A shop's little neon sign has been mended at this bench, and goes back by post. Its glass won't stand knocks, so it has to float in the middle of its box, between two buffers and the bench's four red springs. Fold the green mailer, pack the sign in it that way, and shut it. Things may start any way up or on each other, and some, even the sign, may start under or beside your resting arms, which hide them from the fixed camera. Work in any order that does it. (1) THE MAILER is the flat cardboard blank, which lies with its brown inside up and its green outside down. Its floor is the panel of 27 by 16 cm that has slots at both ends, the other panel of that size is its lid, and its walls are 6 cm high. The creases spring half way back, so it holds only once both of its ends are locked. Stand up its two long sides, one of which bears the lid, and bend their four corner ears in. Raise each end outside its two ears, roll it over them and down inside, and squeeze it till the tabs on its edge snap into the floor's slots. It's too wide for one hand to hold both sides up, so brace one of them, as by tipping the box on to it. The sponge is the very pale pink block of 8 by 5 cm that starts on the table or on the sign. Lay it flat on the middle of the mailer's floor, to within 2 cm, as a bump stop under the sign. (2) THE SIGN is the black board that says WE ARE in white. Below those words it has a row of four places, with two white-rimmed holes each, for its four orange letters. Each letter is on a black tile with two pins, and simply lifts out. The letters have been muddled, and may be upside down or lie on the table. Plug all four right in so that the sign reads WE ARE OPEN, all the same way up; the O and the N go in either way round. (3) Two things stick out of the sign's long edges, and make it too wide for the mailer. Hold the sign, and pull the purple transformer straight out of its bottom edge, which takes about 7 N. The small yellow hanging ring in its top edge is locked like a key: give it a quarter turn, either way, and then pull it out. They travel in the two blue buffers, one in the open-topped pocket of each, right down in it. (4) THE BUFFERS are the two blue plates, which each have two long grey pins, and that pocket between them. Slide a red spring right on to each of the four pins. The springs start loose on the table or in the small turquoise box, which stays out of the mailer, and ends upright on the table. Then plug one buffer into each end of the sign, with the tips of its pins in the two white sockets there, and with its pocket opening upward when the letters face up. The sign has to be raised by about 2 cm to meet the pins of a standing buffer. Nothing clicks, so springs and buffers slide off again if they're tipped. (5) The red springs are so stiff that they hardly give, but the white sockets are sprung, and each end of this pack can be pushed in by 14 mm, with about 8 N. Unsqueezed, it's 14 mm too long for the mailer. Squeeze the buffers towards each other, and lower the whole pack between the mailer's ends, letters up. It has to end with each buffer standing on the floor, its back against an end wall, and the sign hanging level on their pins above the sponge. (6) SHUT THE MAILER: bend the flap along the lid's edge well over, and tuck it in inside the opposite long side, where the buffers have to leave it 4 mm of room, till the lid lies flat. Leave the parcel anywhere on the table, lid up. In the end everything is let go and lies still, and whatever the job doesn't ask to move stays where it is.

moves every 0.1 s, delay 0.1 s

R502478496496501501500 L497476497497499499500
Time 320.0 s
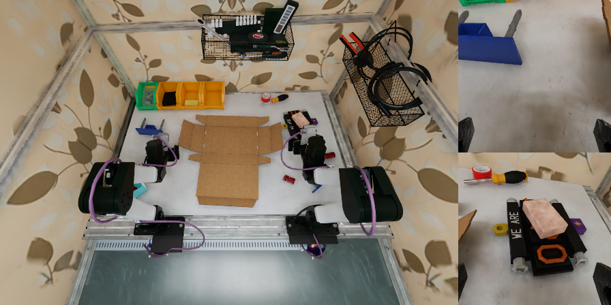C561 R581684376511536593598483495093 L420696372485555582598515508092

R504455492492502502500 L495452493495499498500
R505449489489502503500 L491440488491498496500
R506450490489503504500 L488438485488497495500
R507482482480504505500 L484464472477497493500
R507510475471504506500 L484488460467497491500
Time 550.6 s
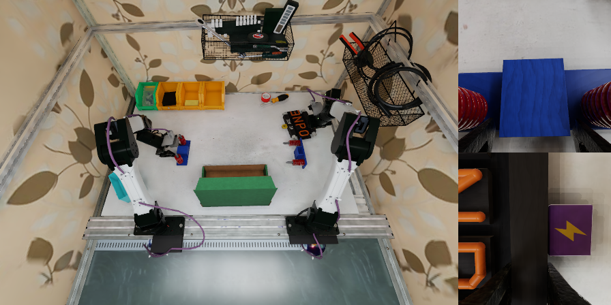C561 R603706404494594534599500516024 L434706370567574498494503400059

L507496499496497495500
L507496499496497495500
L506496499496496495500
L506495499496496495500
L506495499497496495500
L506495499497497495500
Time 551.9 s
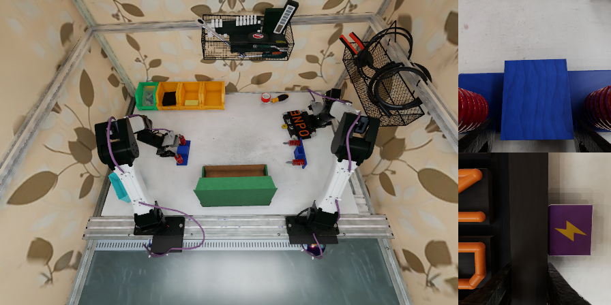C561 R603706404494594534599500516024 L434706370567574498494503400059

L505495498496497495500
L505496497497497496500
L505496497497498496500
L504496497497498496500
L504496498497498496500
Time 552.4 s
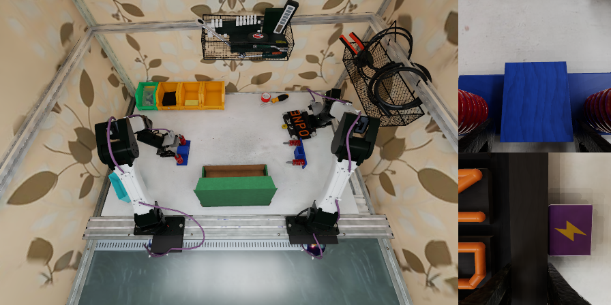C561 R603706404494594534599500516024 L435706370568573498495503400059

L504496498497498496500
L504496498497498496500
L504495498497498496500
L504496498497498496500
L504496498497498497500
L503496498497498497500
L503497498497498497500
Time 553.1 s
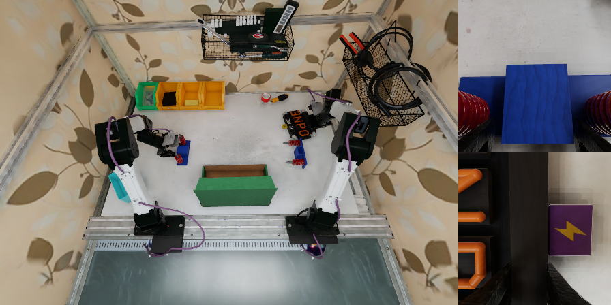C561 R603706404494594534599500516024 L435706370569573499495503400059

L503497498497498497500
L503497498497498498500
L503497498497498498500
L502497498497499498500
L502497498497499498500
L502497498497499498500
L502497498497499498500
L502496498497499498500
L502496498498499498500
L502496498498499498500
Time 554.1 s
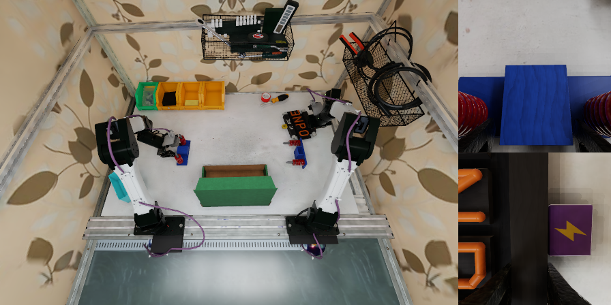C561 R603706404494594534599500516024 L435706370569572498495502400059

L502496500
L502496500499499498460
L502496500499499498460
L502496500499499498460
L502497500499499498460
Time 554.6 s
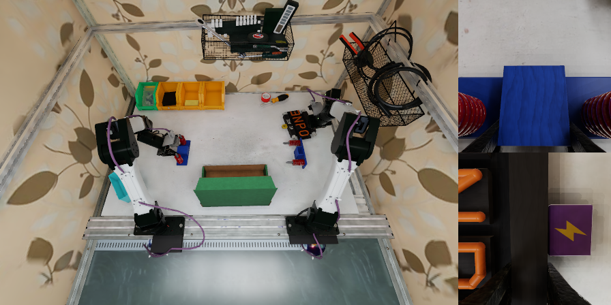C561 R603706404494594534599500516024 L435706370569572498496501400044

L502497500499499498460
L502496500499499498460
L502496500
L502497500
L502497500
L502497500
L501496500
L502497500
L502497500
L502497500
L502497500
L502497500
L501497500
L501497500
L501497500
